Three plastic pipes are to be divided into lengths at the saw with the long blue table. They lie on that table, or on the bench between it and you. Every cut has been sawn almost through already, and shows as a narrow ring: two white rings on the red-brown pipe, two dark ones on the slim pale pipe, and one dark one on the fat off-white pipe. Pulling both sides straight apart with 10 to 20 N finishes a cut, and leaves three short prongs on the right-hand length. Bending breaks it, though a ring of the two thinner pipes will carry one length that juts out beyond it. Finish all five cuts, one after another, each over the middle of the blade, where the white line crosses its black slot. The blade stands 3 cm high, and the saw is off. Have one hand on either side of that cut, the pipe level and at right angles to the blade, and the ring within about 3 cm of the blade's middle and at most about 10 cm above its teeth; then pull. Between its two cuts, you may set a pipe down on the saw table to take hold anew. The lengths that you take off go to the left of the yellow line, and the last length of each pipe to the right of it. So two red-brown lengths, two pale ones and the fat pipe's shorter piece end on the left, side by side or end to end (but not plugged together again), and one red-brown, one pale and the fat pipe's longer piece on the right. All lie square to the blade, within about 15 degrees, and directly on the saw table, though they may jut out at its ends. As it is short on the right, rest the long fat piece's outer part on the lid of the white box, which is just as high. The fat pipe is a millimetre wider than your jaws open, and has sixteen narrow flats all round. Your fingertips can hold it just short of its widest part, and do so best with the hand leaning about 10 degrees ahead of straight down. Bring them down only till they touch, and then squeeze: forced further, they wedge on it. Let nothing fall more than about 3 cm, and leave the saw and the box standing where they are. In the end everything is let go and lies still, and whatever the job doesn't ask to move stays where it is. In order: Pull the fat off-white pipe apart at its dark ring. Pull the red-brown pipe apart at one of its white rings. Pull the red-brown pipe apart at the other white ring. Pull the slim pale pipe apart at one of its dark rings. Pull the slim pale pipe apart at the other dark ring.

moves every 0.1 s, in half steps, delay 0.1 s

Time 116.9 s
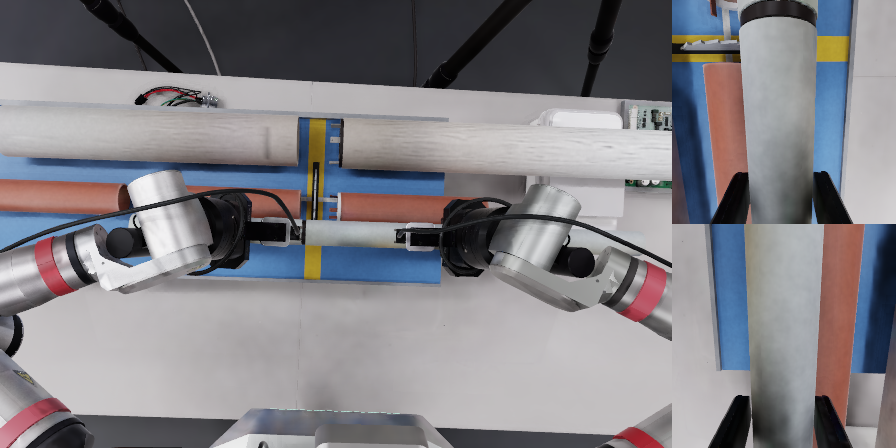C592 R550718242481598497504504600042e611636208 L463717245519598495496496400043e395645220

R507498526 L509500526e513480523
R505498524 L507498524
R507498522 L507500522
R505498520 L507500520
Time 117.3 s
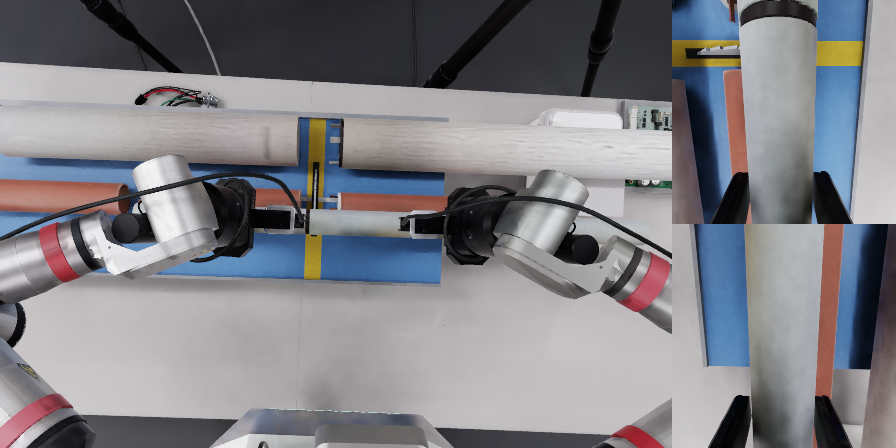C592 R551718247481598497504503600042e610636209 L465717250519598495496496400043e397643224

R505498518 L505500518
R505498516 L505500516e509486514
R505498514 L505500514e509484514
R503496514 L503500514
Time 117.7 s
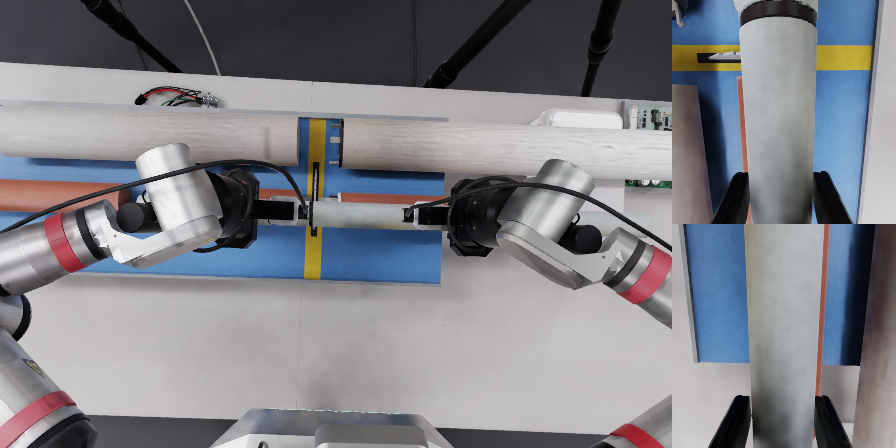C592 R552718249481598497504504600042e609636210 L466717253519598495496496400043e399643226

R503496510 L503500510
R503498510 L503500510
R501498510 L503502510
R503498510 L503502510
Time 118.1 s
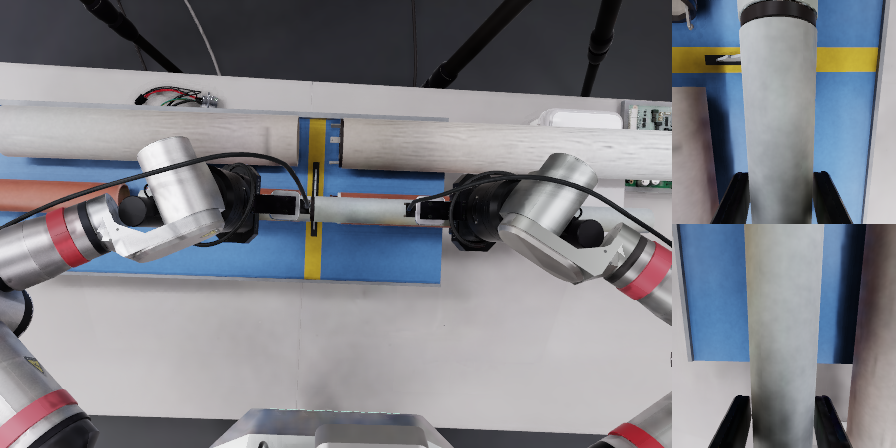C592 R553718251481598497504503600042e609636211 L467717255519598496496496400043e400642227

R502498508 L502500508e506486510
R500498508 L502500508e506482510
R501498510 L500500508
R500498508 L500500508
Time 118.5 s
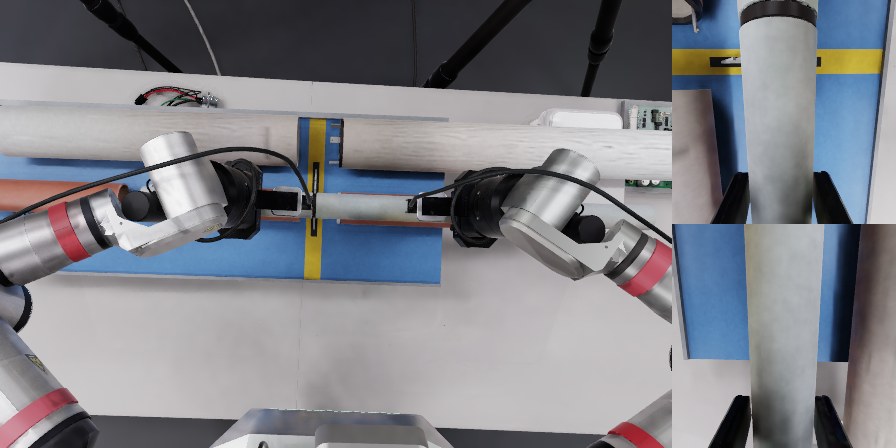C592 R554718253481598497504504600042e609637211 L467717256519598495496496400043e401640228

R500498508 L502500508
R500498508 L502500508
R500498506 L502502506
R500498506 L502502506
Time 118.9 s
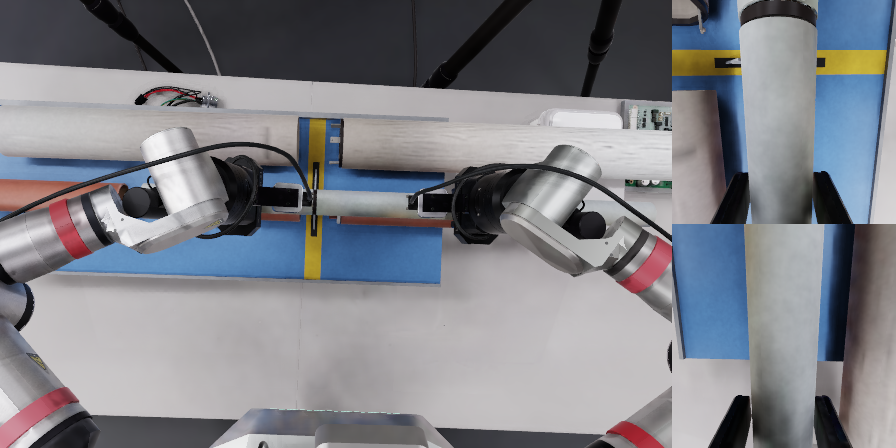C592 R554718254481598497504503600042e608637211 L468717257519598495496496400043e402640229

R500498508 L502500508
R500496508 L502500508e504488508
R500496508 L502500506e504488508
R498496508 L500500508
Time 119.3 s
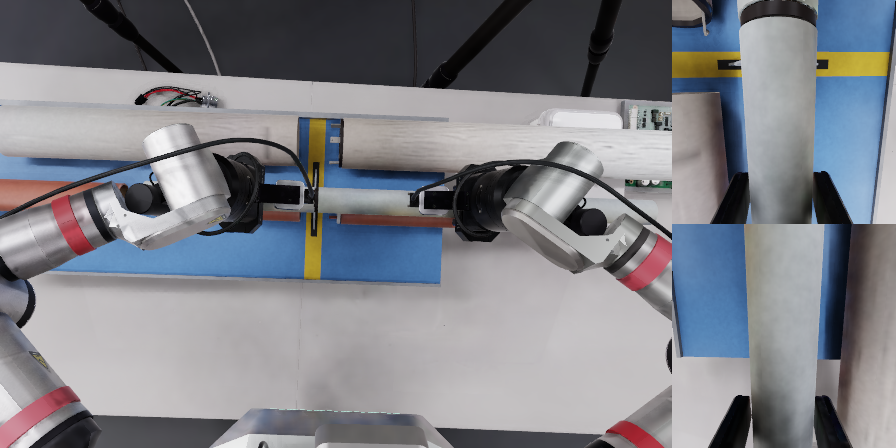C592 R555718255481598497504504600042e608637212 L468717258519598495496496400043e403639230

R498498506 L500500504
hold
hold
hold
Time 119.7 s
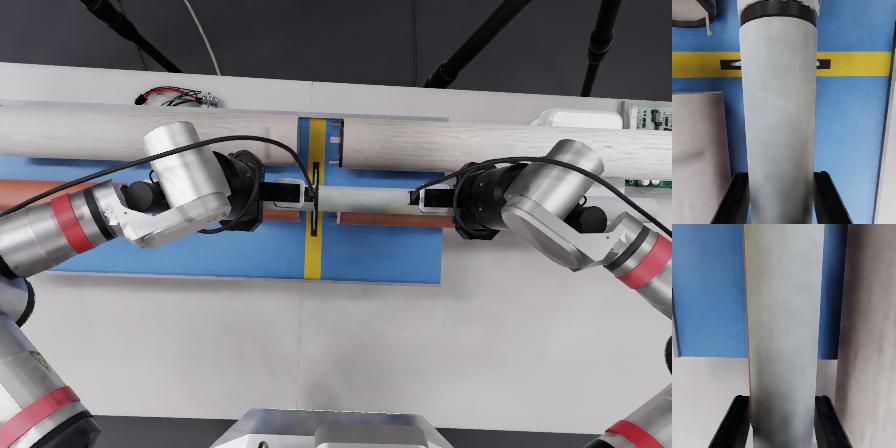C592 R555718255481598497504503600042e608637212 L468717259519598496496496400043e403639230

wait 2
R504498500 L494500502
R510498499 L488500503
R512500499 L486502501
R516502497 L482502501
R520502497 L478502501
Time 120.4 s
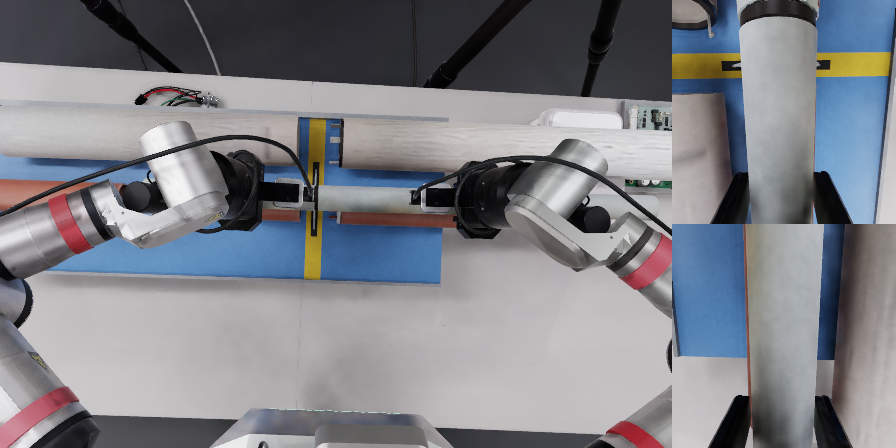C592 R554717256479598498503503600042e608637212 L468717259521598495495496400043e402638229

R524504497 L476502503
R526506497 L474504501
R528506497 L472506501
R530506496498504496490 L472506503
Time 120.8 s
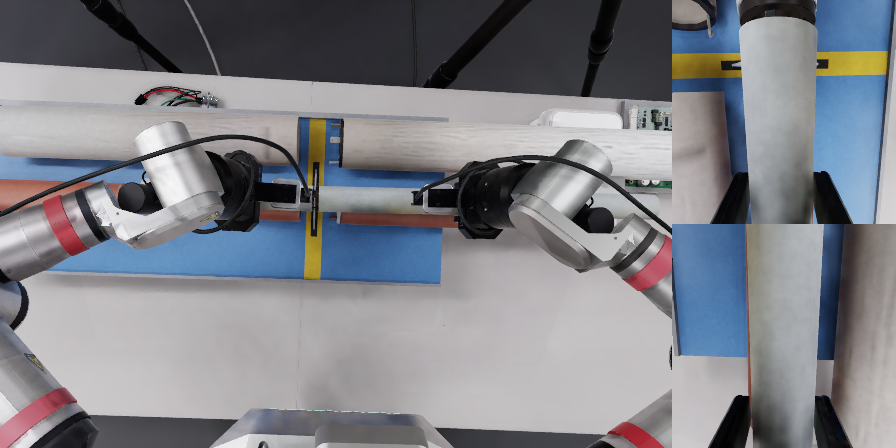C592 R555717256478598498503503600042e609636211 L467716259521598495495497400043e401638229

R530506496498504496490 L474504503
R528504499500502494490 L474504503
R510502497 L490502501
R506502498 L494500498
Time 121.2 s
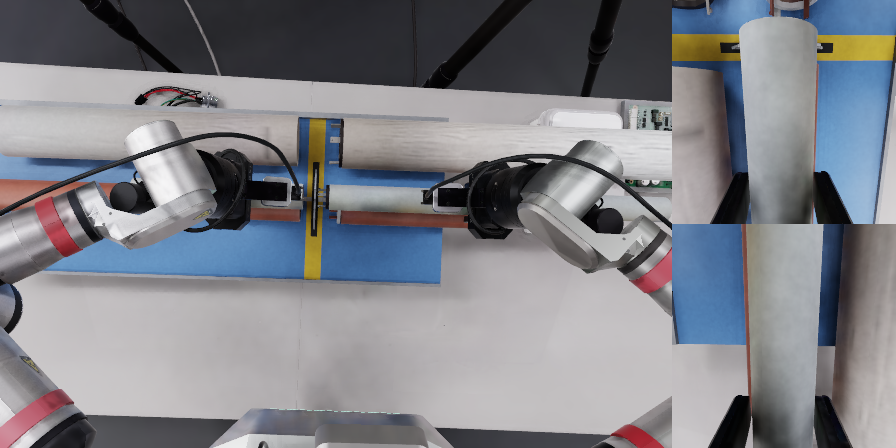C592 R559717255481598498504503600042e610635210 L463717259519598496496496400043e400637228

R508502498 L494500498
R510504497 L494500500
R510504497 L494500498
R508502498 L494500500
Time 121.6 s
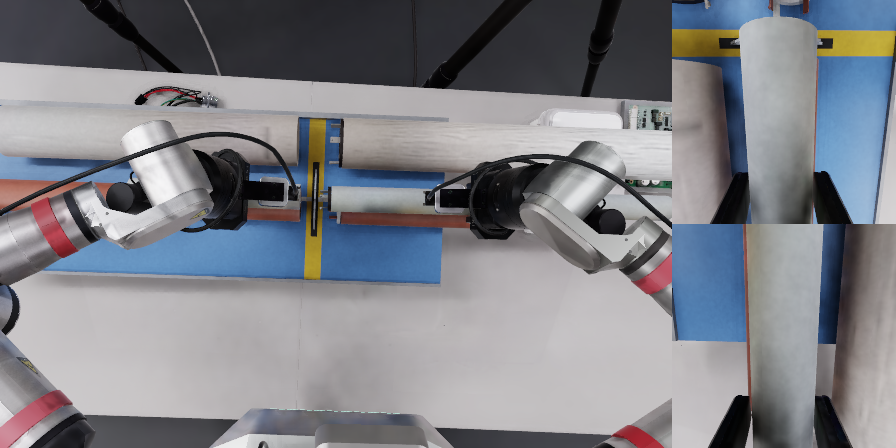C592 R560717255481598498503503600042e610635209 L462717260519598496496496400043e399637227

R508502498 L494500500
R508502498 L494498500
R508502498 L494498500
R504502500
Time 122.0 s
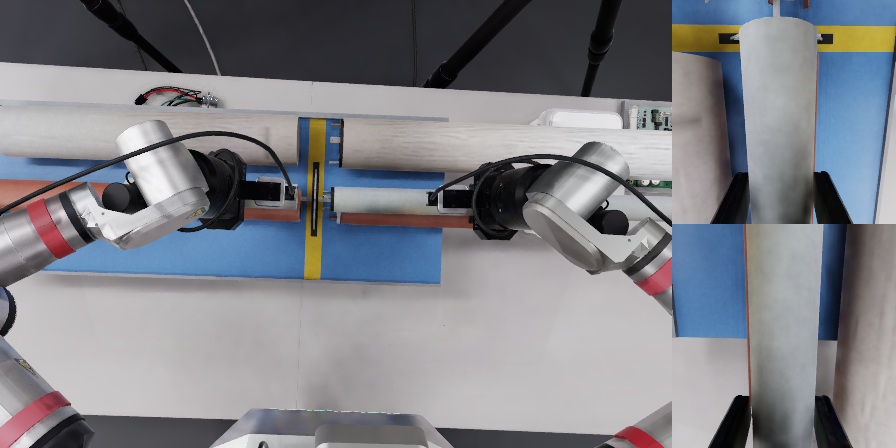C592 R561717255481598498503503600042e610635209 L461717260519598496496496400043e399637227

hold
hold
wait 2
R490500497 L490500497
R478500493 L478500493
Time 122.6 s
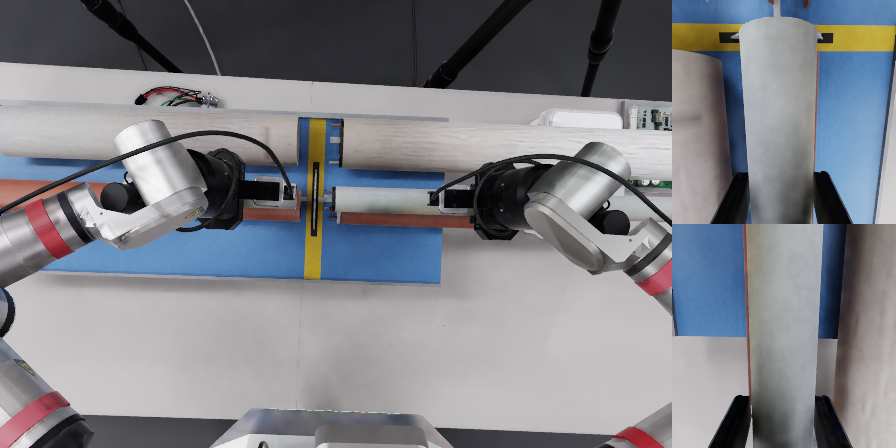C592 R561717255481598498504503600042e610635209 L460717259519598496496496400043e398636226

R470500492 L472502491
R476500493 L478500493
R478500493 L478500493
R476500491 L476500491
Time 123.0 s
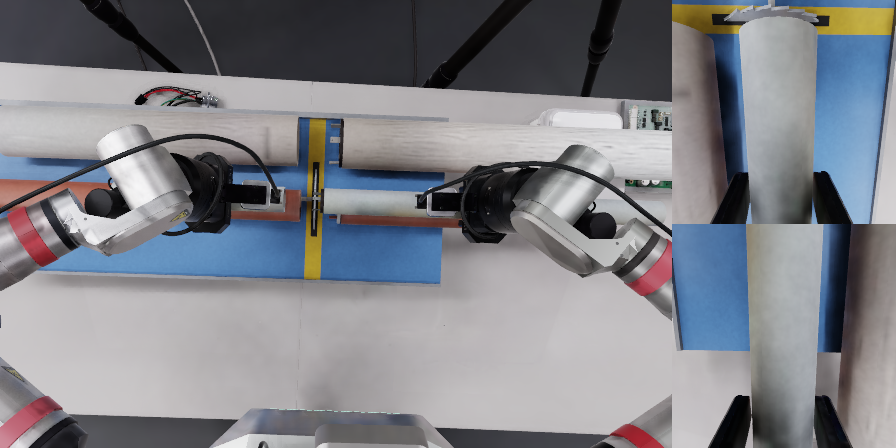C592 R556717254481598498504503600042e609636210 L455717258519598496496496400043e394635223

R472500491 L472500491
R472500491 L472500491
R472500491 L472500491
R472500491 L474500491
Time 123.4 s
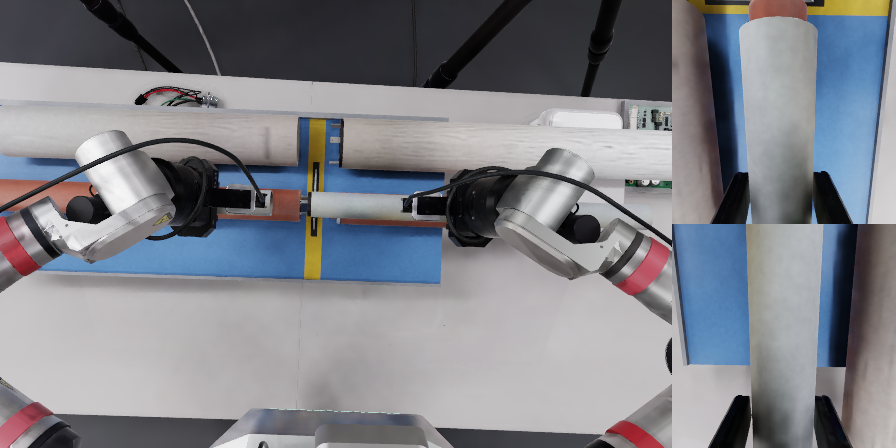C592 R550717252481598498504503600042e608638212 L449717256519598496496496400043e391633220

R474500491 L476500493
R474500491 L474500493
R472500491 L474500491
R472500491 L472500491
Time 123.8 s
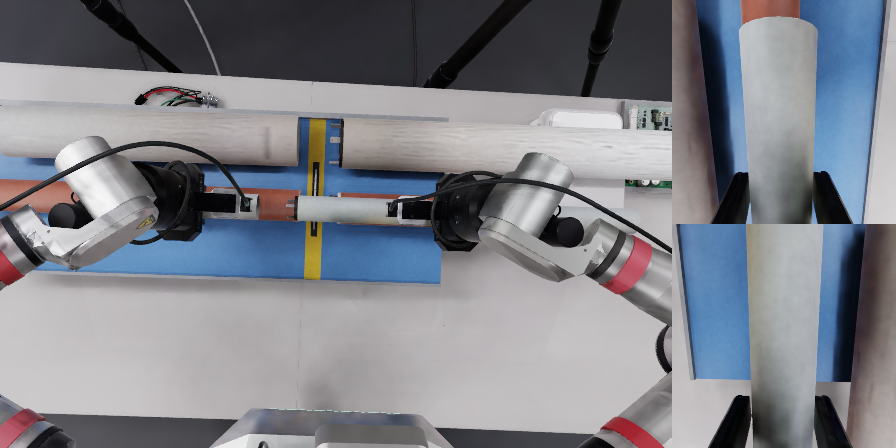C592 R545717251481598498504503600042e605639214 L443717255519598496496496400043e388630217

R472500491 L472500491
R472500491 L472500491
R472500491 L474500491
R472500491 L474500491
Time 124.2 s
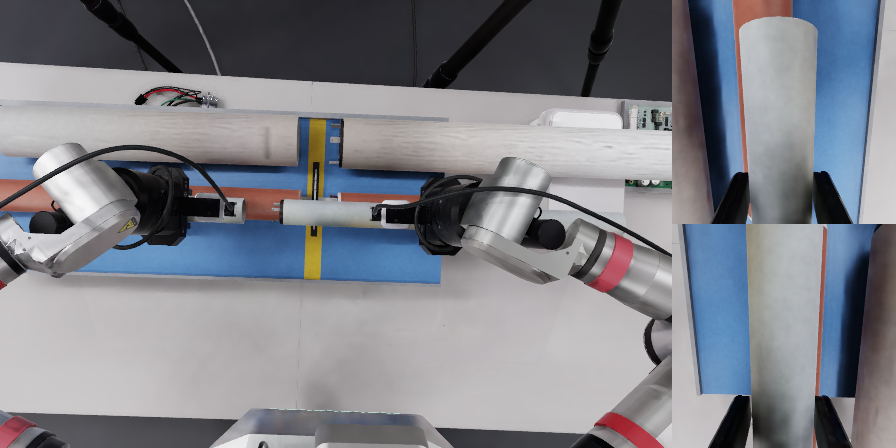C592 R539717249481598498504503600042e603641217 L437717253519598496496496400043e386628214

R478500493 L478500493
R478500493 L478500493
R476500491 L476500493
R469498490 L472500491
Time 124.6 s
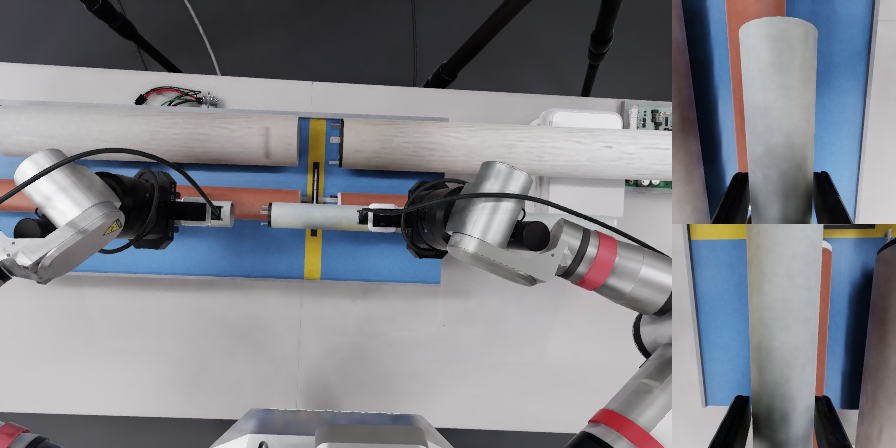C592 R534717248481598498504503600042e600642219 L432717252519598496496496400043e384625211

R472500491 L472500491
R472500491 L470500492
R472500491e481494519 L470502494
R472500491e481490519 L470502494
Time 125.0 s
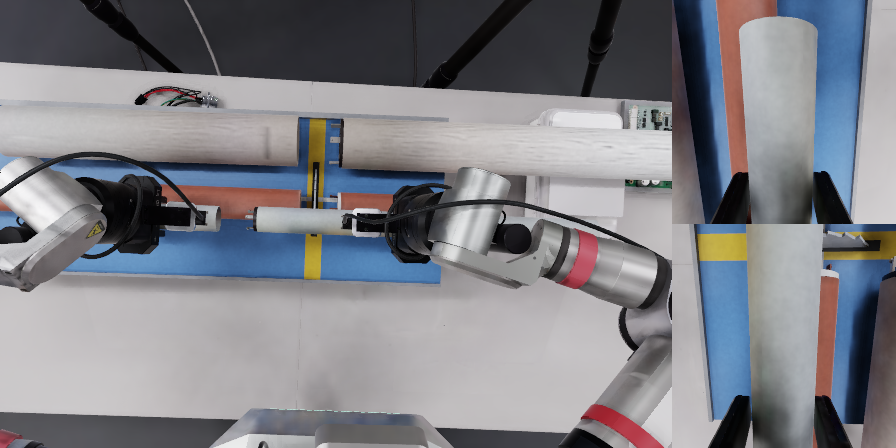C592 R528717246481598498504503600042e597644221 L427717251519598496495496400043e383623208

R478500493 L476502493
R478500493 L476502493
R474500493 L472500491
R472500491 L470500492
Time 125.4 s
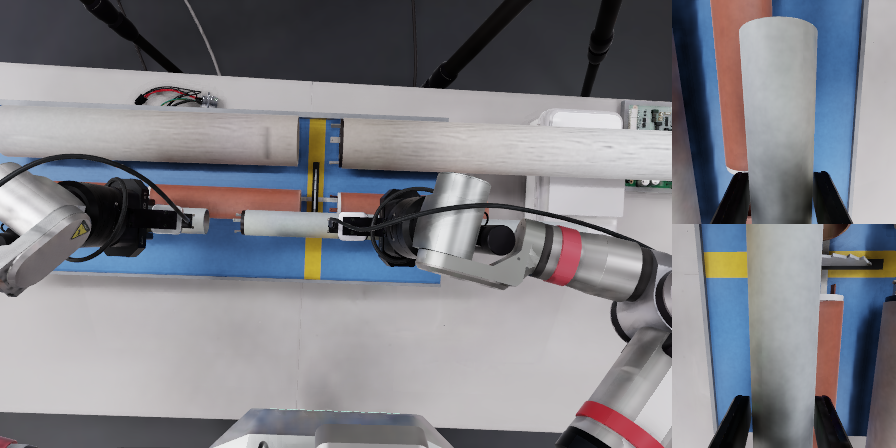C592 R523717245481598498504503600042e593643224 L422717249519598496495497400043e381621205

R474500491 L470502492
R472500491 L470502492
R472500491e477492517 L470502492
R474500491e477490517 L470502492
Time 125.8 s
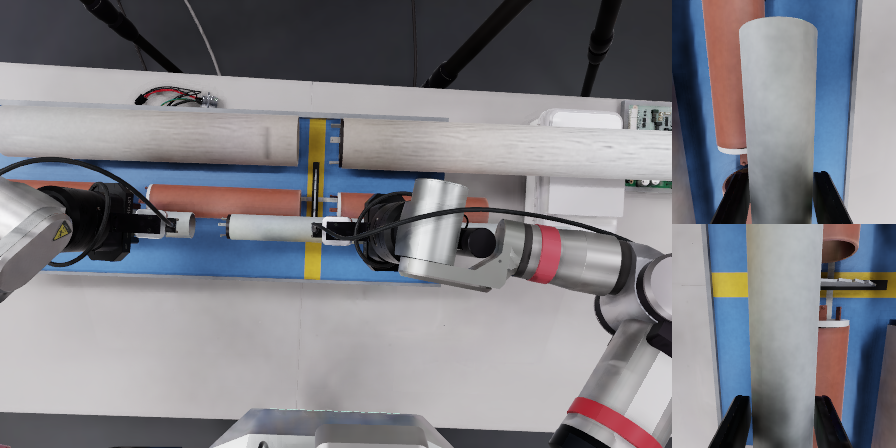C592 R517717243481598498504503600042e589645227 L416717248519598496495497400043e381618203

R480500495 L474502491
R478500493 L474500491
R476500493 L474500491
R472500493 L470502492
